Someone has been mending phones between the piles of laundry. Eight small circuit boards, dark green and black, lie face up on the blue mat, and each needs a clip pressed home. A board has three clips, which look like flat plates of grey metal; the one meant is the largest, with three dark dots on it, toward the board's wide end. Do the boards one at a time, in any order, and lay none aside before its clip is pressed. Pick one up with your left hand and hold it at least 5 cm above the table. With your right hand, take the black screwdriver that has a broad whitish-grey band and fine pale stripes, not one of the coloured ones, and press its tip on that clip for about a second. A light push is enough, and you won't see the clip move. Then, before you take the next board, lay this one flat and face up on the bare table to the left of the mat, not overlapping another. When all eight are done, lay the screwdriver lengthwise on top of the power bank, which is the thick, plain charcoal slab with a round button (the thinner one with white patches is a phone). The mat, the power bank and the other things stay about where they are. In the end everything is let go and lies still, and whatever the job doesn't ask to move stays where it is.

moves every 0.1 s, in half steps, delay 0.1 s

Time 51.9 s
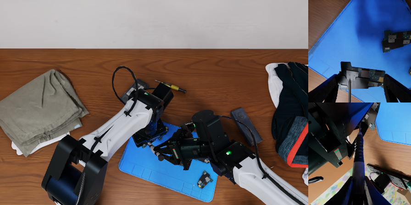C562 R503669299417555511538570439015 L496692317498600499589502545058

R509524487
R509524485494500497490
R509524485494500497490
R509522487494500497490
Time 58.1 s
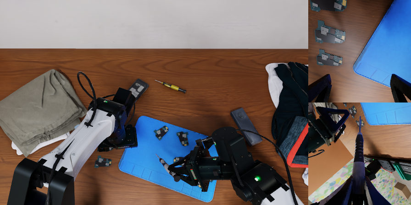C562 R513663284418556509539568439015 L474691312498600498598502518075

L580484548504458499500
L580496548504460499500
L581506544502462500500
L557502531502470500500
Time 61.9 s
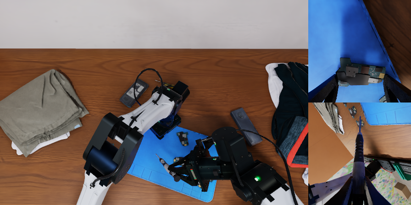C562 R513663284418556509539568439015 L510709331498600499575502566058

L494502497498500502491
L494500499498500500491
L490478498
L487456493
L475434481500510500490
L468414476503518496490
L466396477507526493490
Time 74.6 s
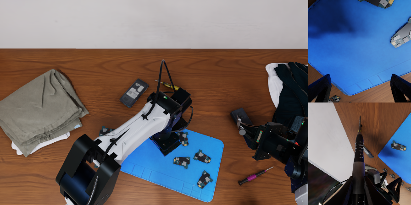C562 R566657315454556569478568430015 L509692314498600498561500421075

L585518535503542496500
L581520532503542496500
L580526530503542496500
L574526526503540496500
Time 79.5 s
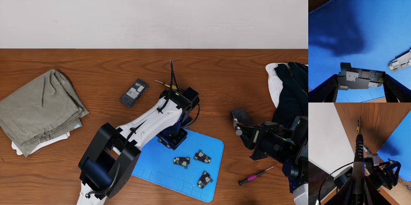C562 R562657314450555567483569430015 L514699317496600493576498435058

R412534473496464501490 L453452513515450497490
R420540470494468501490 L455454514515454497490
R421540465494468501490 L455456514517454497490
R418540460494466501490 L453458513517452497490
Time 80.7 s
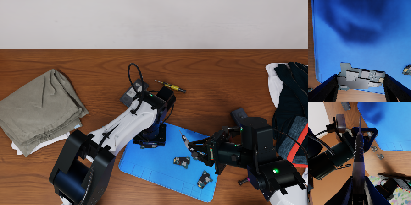C562 R526660299423554533520570432015 L498696315497600493600502497058

R443526438494468497490 L486466518516400501490
R455526449494474497490 L486466518516416501490
R458526445494474497490 L484466517514442501490
R448524429492466498490 L486464520515466499490
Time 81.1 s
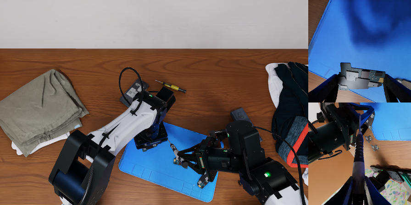C562 R519661293421556524530570435015 L497696314497600492594505534058

R454518432491466502490 L488464520516478499490
R461514480492480500490 L488464518516486499490
R464510518492490498490 L488464518516490499490
R465506522496494499490 L488470518514494501490
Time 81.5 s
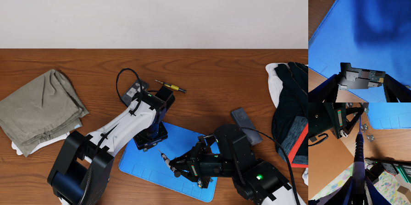C562 R512663289419557512538568437015 L497694315499600495590503544058

R467502522 L488484512509496504490
R470508519 L490496508
R470516521496496499490 L495500505
R475516512496496497490 L497500504
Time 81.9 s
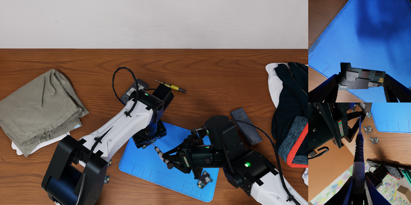C562 R508662293418555512538570439015 L496692316498600498589502546058

R480514508
R482514509
R484514511
R484516509
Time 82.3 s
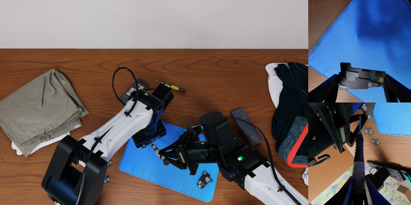C562 R506664295418556511538569439015 L496692317497600499589503546058

R484516509
R484516509
R487514504
R490512500
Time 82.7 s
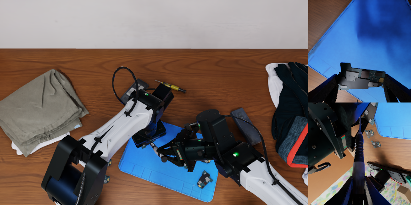C562 R505665297418556511538569438015 L496692317497600499589503546058

R490508498
R490508498
R490508498
R491508496
R494508497
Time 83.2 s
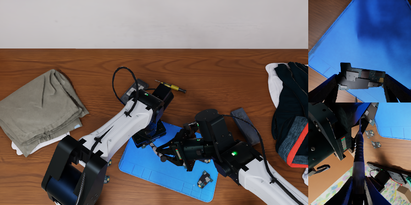C562 R504666298418556511539569439015 L496692317497600499589503546058

R496504499
R498504500
hold
hold
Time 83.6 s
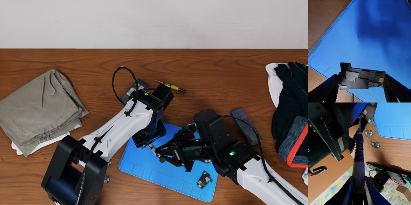C562 R504666297418556510540568439015 L496692317497600499589503546058

hold
R496512501
R493524505
R496534499
R503540493493500497490
R509542485493500497490
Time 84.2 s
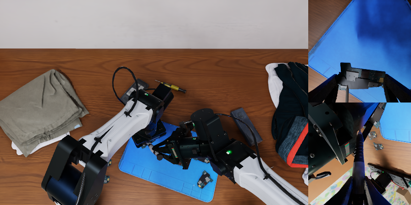C562 R502667299417555511538571441015 L496692317497600499589503546058

R512544482493500497490
R512536482493500497490
R509530483493500497490
R509522487494500497490
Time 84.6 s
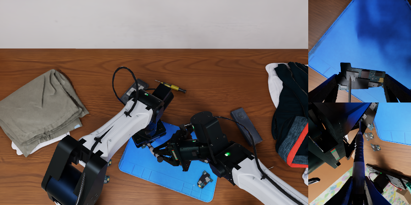C562 R502670299417555511538570440015 L496692317497600499589503546058

R509522487494500497490
R509522487494500497490
R509522487494500497490
R506516489
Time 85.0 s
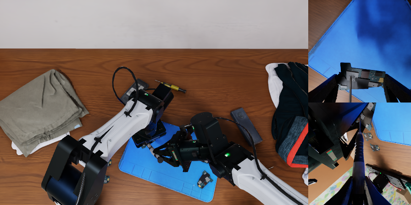C562 R502670298417555511538570440015 L496692317497600499589503546058

R506514489
R506514491494500497490
R505512493494500497490
R503512493
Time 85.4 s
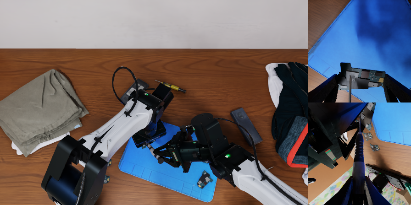C562 R502671298417555511538570440015 L496692317498600499589502546058

R503510494
R503484493
R506458489
R522454470 L474500519500506500490
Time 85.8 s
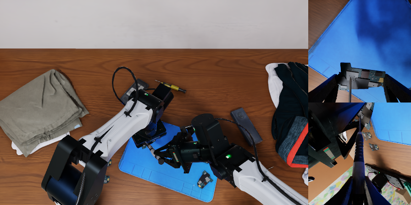C562 R503670297418556510540569439015 L496692317498600498589502546058

R536454462504504503490 L450500537500512500490
R545456456509504506490 L433502552502518500490
R553456490513514507490 L432506556500522500490
R560458528515524507490 L438508559500528500490
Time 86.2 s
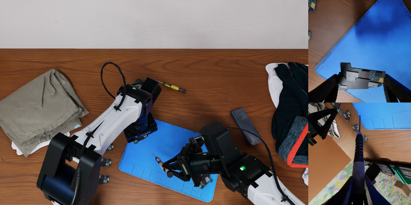C562 R510669287420559507541563434015 L488692322499600499590502543058

R557464543513526507490 L445514553500526502490
R557468554513528507490 L446520547498526502490
R557468562515530505490 L446522547498526502490
R552468559515526505490 L452520548498524502490
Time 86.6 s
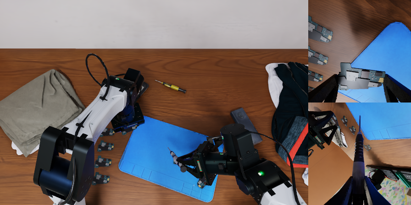C562 R520667292422559521529563428015 L478693330500600499594501534058

R556468558513526505490 L455522546498524502490
R564468559514530503490 L455524544500526502490
R559468554514526503490 L458524537498522502490
R562462550516526503490 L461526535498522502490
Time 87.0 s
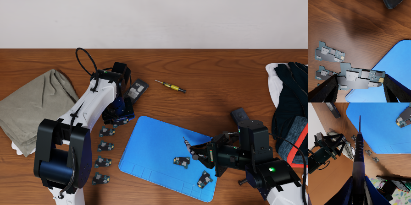C562 R531667301427559535516563424015 L470695337500600499597500525058

R570458550516528501490 L462528538498522502490
R565456545516526501490 L465528534498520502490
R567448543518526499490 L468530530500520502490
R575440545518528499490 L470530529500520502490
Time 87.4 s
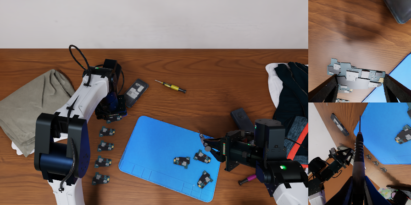C562 R541668306434560546502562422015 L464698342500600499599500517058

R573436544521528498490 L475530526498518502490
R575428543523528498490 L477530522498516500490
R580428540521528496490 L480530521498516500490
R577428535521526496490 L484528517498514500490
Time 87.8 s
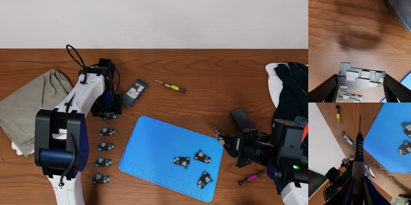C562 R553667310444561556488561422015 L460701345500600500600500509058

R580428531522528494490 L489528514498514500490
R584430528522528494490 L493526513498512500490
R581430526522526492490 L494524511498510500490
R584428520520528492490 L494524509496508499490
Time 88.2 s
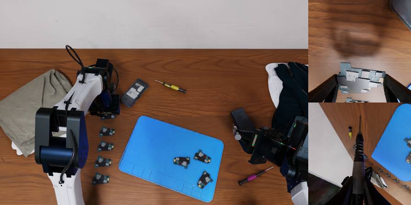C562 R566664313455561565474561425015 L458703346500600500600500502058

R583430514520528492490 L495522507496506499490
R581432511520526490490 L497520507
R557436513518516489490 L499518506
R547436509518512489490 L498522508
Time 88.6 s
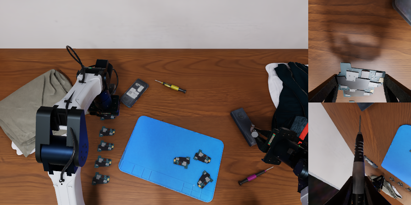C562 R578662313466561572462561431015 L458704347500600499600500499058

R545436509518512489490 L499526506
R548438507519512487490 L499530504
R541438508519510487490 L500530502
R537440509517508487490 L498532498
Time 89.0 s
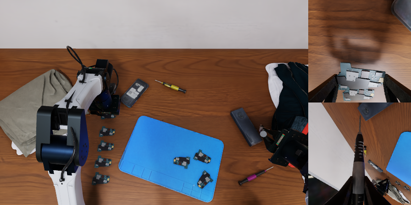C562 R584660312472561574457561434015 L458705348500600501600500499058

R533440508517506487490 L499532496
R533440508517506487490 L499532494
R533442508517506487490 L498532491494500501490
R533444510517506487490 L498534489494500501490
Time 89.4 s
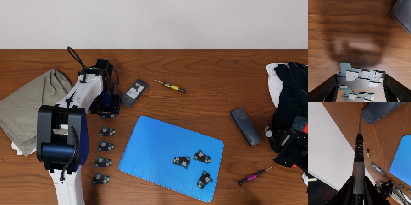C562 R587659312476561576453561436015 L458706349500600503600500499058

R529444510517504487490 L499534485492500500490
R522446510517502487490 L497532483490500500490
R518446512517500487490 L497530483490500500490
R516448511517500487490 L497530485490500500490
